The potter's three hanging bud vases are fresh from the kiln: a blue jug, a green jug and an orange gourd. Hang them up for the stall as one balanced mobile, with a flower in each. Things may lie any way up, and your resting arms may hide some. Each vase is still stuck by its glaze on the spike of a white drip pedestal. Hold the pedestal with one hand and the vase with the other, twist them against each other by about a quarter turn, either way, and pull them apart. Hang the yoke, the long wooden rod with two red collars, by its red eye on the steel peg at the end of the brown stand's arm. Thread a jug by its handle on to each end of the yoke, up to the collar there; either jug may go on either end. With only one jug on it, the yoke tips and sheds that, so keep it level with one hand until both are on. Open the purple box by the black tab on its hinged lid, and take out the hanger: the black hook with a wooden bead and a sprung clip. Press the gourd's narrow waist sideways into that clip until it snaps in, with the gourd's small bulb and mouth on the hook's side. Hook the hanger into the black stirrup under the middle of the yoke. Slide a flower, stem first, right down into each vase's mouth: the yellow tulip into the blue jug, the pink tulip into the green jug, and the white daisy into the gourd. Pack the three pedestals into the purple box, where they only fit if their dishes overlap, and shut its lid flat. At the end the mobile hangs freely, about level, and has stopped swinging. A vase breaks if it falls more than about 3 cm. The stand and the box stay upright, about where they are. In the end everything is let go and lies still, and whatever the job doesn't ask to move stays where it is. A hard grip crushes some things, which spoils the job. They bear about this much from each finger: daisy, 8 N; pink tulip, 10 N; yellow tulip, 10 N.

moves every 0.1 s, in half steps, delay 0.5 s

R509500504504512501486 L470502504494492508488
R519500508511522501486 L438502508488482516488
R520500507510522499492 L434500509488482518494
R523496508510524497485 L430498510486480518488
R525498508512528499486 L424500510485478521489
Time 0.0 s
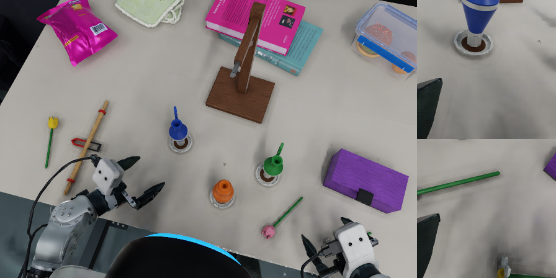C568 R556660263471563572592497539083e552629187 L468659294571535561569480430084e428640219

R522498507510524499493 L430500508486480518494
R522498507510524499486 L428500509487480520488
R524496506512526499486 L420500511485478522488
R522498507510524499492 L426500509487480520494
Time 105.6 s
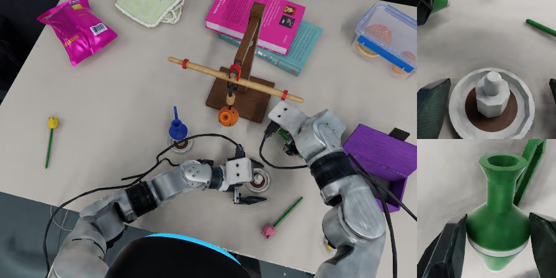C568 R548668311494598520570490571042e551612259 L532671289592540502502499400071e450644264

R509504502500500494514
R509504502500500494514
R508502500498500494511
R510502499498500494500
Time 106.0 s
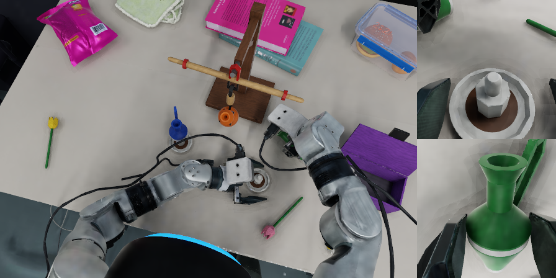C568 R548671311494598520570490571042e550613259 L533671289592540502502499400071e450644265

R510502499498500494500
R506500500500498494500
R506500500
hold
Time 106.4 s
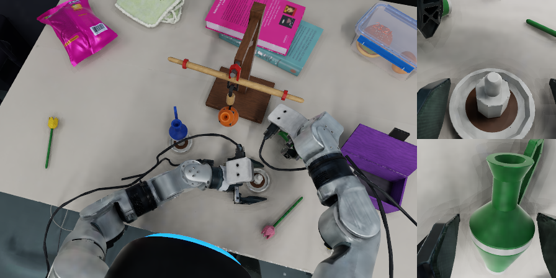C568 R548671312494598520570490571054e550613260 L533671289592540502502499400071e450644265

hold
hold
hold
hold
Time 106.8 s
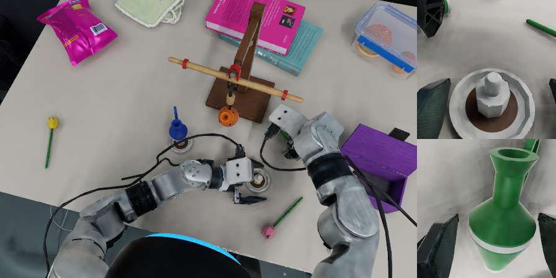C568 R549671312496598520570489571055e549614260 L533671289592540502502499400071e450644265

L487470499500498500495
L477440498501498502495
L458428490498490501500
L446438483496484501500
L435454480498476499500
L429464481499472498500
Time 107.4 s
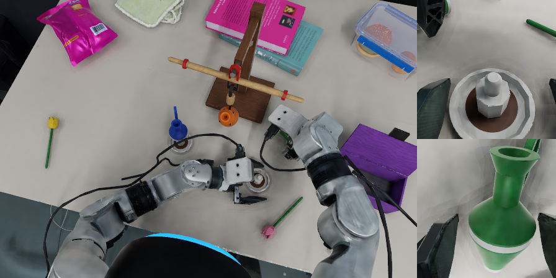C568 R549672312497598520569488571055e549614260 L532671289592540502502500400070e449644264

L441474487501476498500
L438476493501472498500
L431480497502468499500
L438484500500472500500
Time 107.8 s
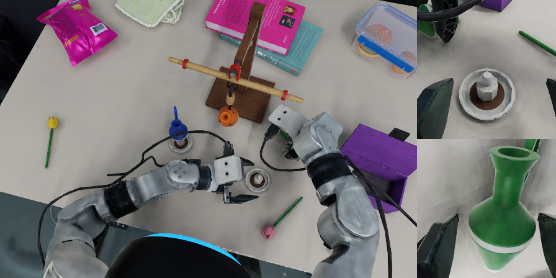C568 R549672312497598520569488571055e550614260 L524661287591541508509500400067e440641263

L439480510502472499500
L430484516500468500500
L440486516502472499500
L443482527501472498500
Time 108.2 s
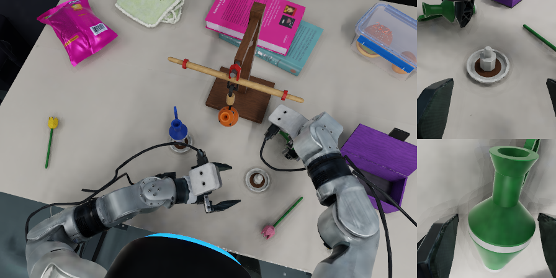C568 R549672312497598520569488571055e550614260 L513658285588541523525500403067e429640255

L437482537501468498500
L440488532500472500500
L444486539502472499500
L444488548501472502500
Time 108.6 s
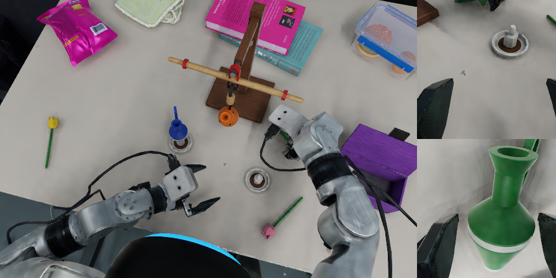C568 R549671312497598520569488571055e550614260 L501656286582543539543500410067e421636246

L442492548501472502500
L459500532499480502500
L465502526497484503500
L468500527499484502500
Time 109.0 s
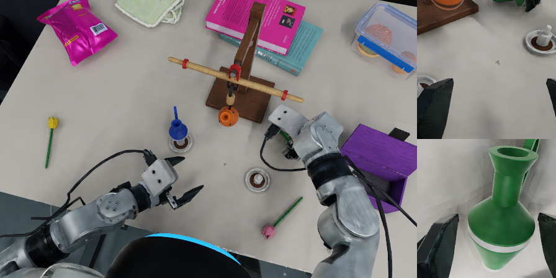C568 R549671312497598520569488571055e550614260 L491653292574541552558500418067e418633241

L466504528497484503500
L469504525497486503500
L474506519497490503500
L477506516499490502500
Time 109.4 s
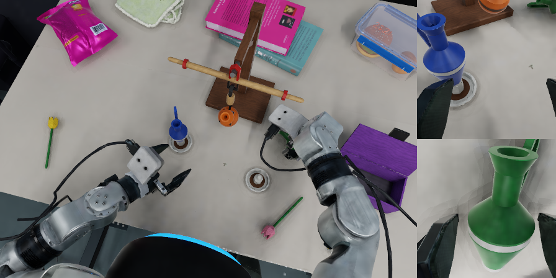C568 R549671312497598520569488571055e550614260 L484651299567540562568501427067e416631240

L477506514499490504500
L479504514499492502500
L479504514497492503500
L481504513497492503500
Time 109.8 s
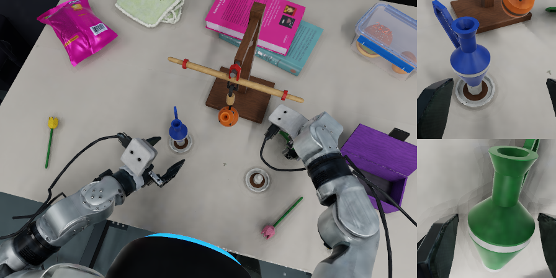C568 R549671312497598520569488571055e550614260 L480650303562540567573500432067e416631240

L484506508499494504500
L486508504
L488508503
L488506503
